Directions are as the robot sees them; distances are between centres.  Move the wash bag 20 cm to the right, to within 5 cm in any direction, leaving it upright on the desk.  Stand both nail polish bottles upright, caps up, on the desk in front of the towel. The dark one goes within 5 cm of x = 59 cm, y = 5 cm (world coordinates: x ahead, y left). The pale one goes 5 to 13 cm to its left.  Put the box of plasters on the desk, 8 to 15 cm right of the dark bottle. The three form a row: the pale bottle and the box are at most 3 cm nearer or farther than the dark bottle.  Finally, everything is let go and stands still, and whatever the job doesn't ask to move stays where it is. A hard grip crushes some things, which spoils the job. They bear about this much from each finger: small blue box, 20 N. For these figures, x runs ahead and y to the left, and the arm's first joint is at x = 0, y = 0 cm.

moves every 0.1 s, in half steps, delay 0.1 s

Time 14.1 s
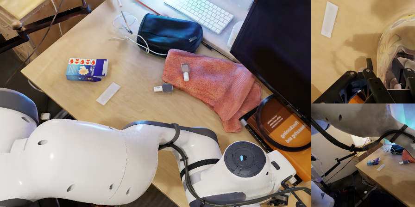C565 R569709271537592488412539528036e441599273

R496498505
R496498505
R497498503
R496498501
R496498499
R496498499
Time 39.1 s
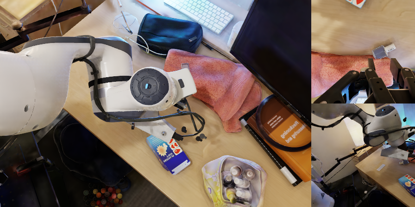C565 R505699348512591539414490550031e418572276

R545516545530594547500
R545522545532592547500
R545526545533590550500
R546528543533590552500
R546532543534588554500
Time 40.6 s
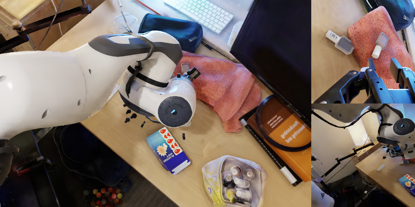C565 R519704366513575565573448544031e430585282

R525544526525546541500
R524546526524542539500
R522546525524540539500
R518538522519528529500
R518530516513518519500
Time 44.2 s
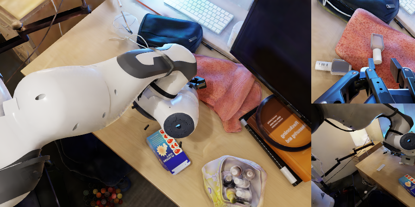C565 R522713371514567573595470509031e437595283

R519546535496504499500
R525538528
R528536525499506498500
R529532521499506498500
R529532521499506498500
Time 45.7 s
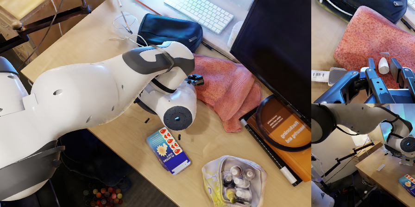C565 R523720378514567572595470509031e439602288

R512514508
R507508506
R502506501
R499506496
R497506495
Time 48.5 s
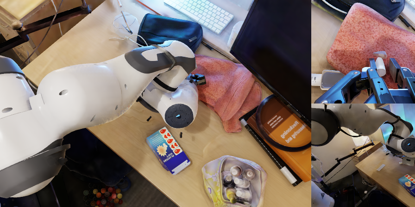C565 R525722379515568572595470508023e440604289

R493506489498498499482
R493506489500498500482
R493504489501498498482
R492504491
R492504491
R492504491
R492504491
R492504491
R492504491
R492504491
R492504491
R492504491
R492504491
R492504491
R492504491
R494482492
R495458494
R497436495
R497416497
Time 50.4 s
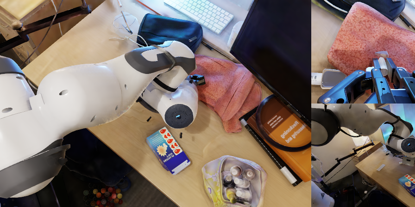C565 R525722379515568572595470508017e440604289

R498396499
R498384501
R491402503
R481424507
R479446506
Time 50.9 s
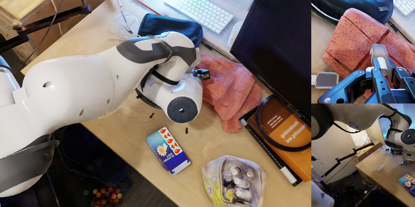C565 R527712378517568571595469507017e437598289

R479460506
R481464507
R483464507
R485464508
R488472505
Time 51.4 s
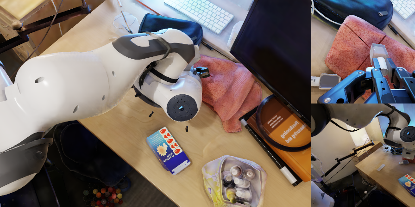C565 R526709378516568571595469508017e436596288

R491484503
R494498500
R498506499
R502508501
R505506504
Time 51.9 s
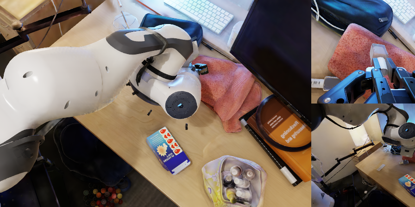C565 R524705378515568572595470509017e434593288

R507502504
R507502506
R507502506
R507502506
R507502504
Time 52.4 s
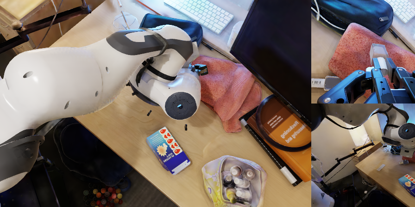C565 R524706378515568572595470508017e434593288

R507502504
R507502504
R507502504
R505502504
hold
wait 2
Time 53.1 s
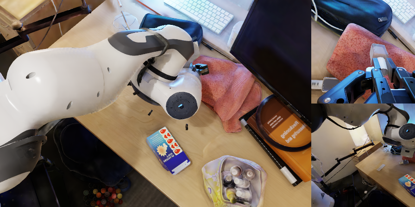C565 R525706379515568572595470508017e434594288

hold
hold
R485494493489488497490
R470490487478478491490
R458484481468466488490
R447474476462464489490
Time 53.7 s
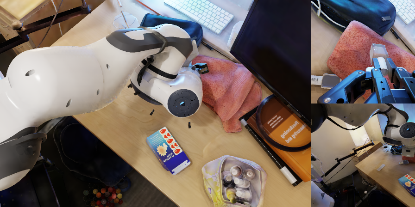C565 R524707379513570570593467516017e434593290

R438470471460462488490
R432470463459462490490
R425476457459462490490
R424480454457462489490
R421486451457464489490
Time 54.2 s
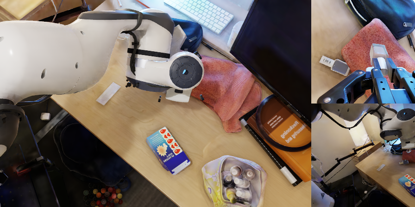C565 R517703378505583555581464547017e427587295

R418488452458464487490
R416492454458464487490
R414494451458462487490
R412498451458462487490
R411502450458464485490
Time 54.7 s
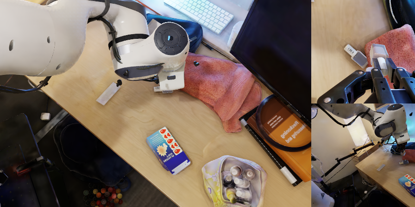C565 R506703374502594534562472573017e419581299

R409510450458464485490
R404518450460464486490
R406528451462466487490
R414534453469470486490
R425534457472474488490
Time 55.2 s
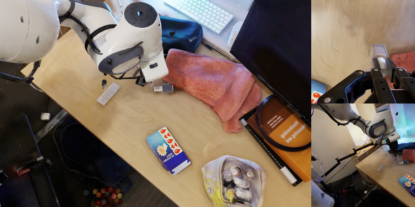C565 R491708369504599512540487591017e411577303

R446522465483482489490
R463520470486486490490
R476518476488490490490
R484520478490492491490
R486520483492492493490
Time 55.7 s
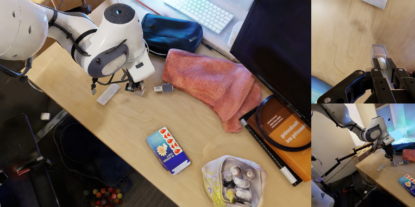C565 R483715365507600501528497596017e408577306

R489522488493492494490
R493520489493494494490
R495520490495496494490
R496520493495498494490
R498520493498498493490
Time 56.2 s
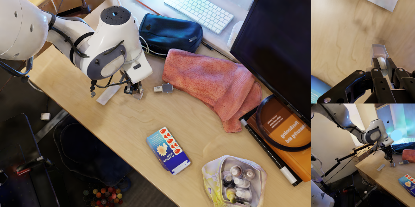C565 R482718364508600498525500597017e407578308

R499518496498498493490
R499512496
R497508495
R497504495
R497504495
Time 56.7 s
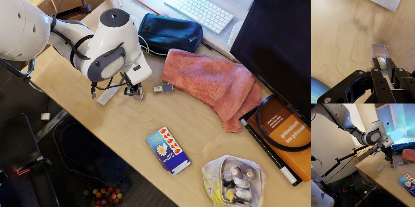C565 R482720364509600498524500597017e408579309

R497504495
R497504495
R495504494
R493504494
R493504494
R493504494
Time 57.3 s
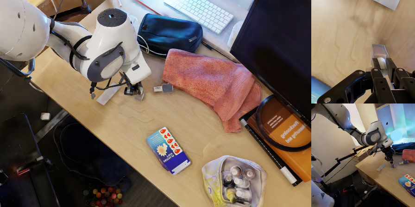C565 R482720364512599497524500597017e408579309

R493504494
R493504494
R493502494499500502527
R493502494499500502527
R493502494499500502526
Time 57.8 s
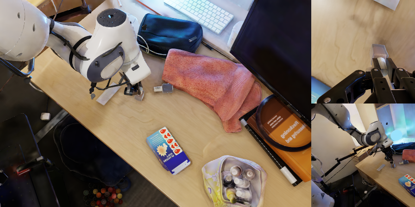C565 R482720364512599497524500597022e408579309

R497500497499500502517
R502496501502500501508
R503494503
R503494503
R501496502
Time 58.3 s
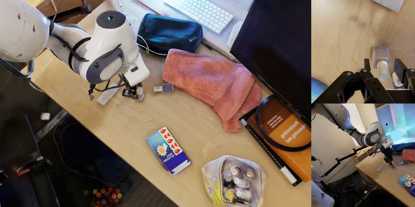C565 R481721363511599497524500597043e408579309

R502496501
R501496502
R499496502
R499496504
R500456506
R500418508
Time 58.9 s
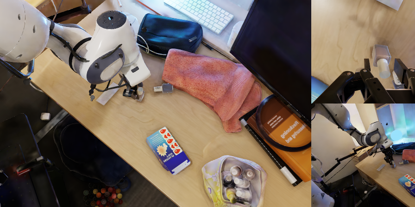C565 R482720363512599497524500597043e407578308

R509412511498494493500
R517418511495486488500
R526452510494478477500
R534484506492474470500
R540510506491470466500
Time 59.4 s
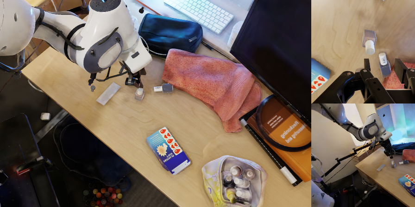C565 R486707367519598500517497598043e404574305

R543522509493470462500
R548532514493470462500
R549538517494472463500
R537534515495480474500
R531536514495486482500
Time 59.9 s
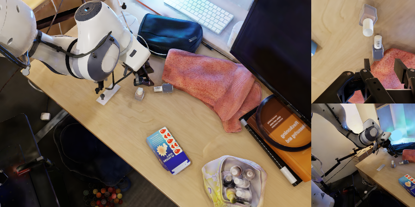C565 R494708369540592503498498600043e402576310

R530534513496492486500
R531528514497494489500
R531526514497496491500
R530524513497496491500
R530524513497496491500
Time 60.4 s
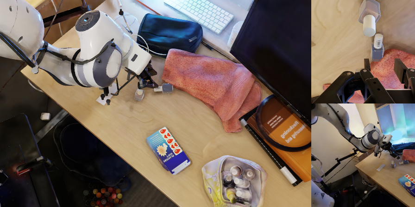C565 R497713370544589504493499600043e402581315

R528524512497496491500
R527524514497496491500
R523520513498496493500
R519516512498498493500
R516510509497498495500
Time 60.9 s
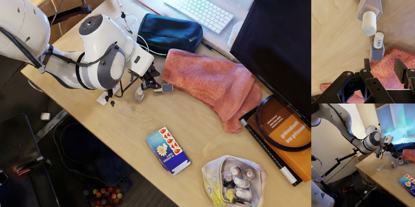C565 R499716370546589505491499600043e403584318

R514508508497498495500
R514506508497498495500
R513506506497498495500
R511508505
R507506504
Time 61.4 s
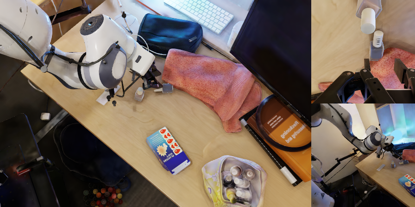C565 R501716371547588505491500600043e404585319

R503504505
hold
hold
hold
R499498498
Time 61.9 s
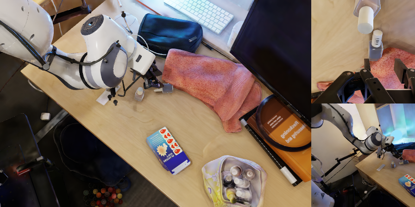C565 R501717372548587504490500600043e404586320

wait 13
R503522497499500502500
R506538495501498504500
R509552497500496506500
R513552498500496506500
R516550503
R520542508
R519538514
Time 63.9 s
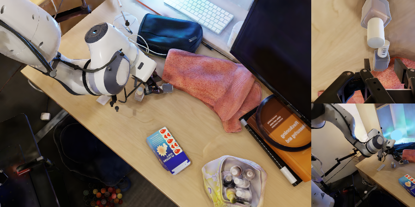C565 R501723369546589504491500600043e407589320

R518536516
R518532516
R519530514
R519530512
R517532511
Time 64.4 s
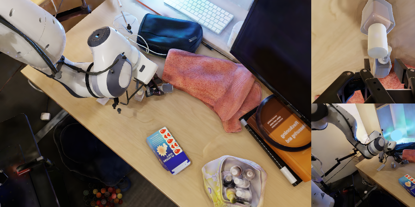C565 R502727370546589504489500599043e408592322

R517528511
R515522513
R515518513
R513514512
R513512512
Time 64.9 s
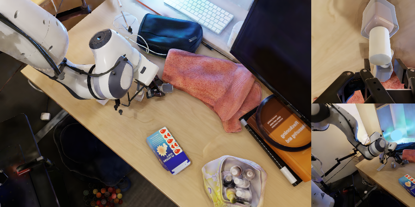C565 R502729370546589505489501599043e409594323

R513514512
R512512510
R508510507500498500460
R506506502498498499460
R502502501498500499460
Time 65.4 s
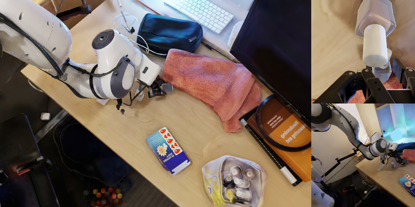C565 R504731371546589505489500599034e410595323

R500498500500500500470
R496498499500500500472
R497498497500500500472
R497498497500500500472
R497498497
R497498497
R497498497
R497498497
R497498497
R497498497
R497498497
R497498497
R497498497
R497498497
R497498497
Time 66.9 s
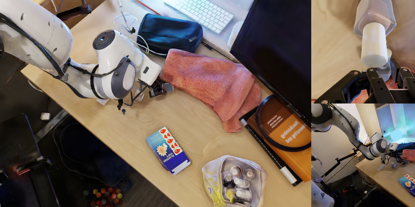C565 R504731372546589506489500599028e410596323

R497498497
R497498497
hold
hold
hold
hold
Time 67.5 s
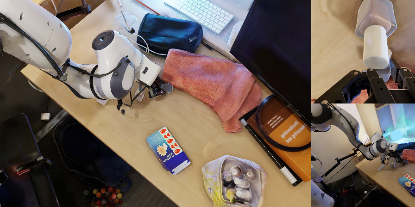C565 R504731371546589505489500599028e410596323

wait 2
R502478488501502502490
R500458473503504505490
R497446468510512516490
R493440467514518523490
R490448472519522533490
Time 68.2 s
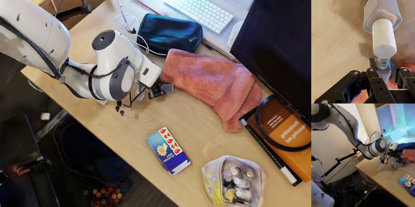C565 R504728368543590506492497600028e411592319

R489456476525524537490
R486468477526526539490
R485478479528526540490
R485484479525528541490
R487488481527528542490
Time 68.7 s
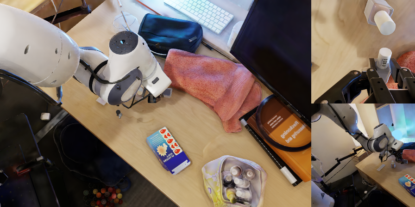C565 R501722363524596514512483598028e420584302

R491486483528528540490
R494486486528528540490
R496486484528530540490
R498486485528530540490
R502488488530532540490
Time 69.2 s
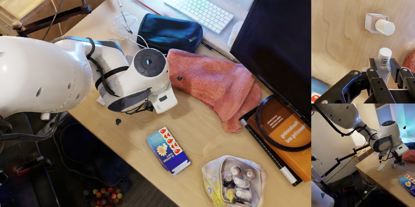C565 R497721358502597526534475590028e427583287

R503492489530532538490
R507494490530532538490
R512494489530532538490
R514492489532532541490
R517490491532534541490
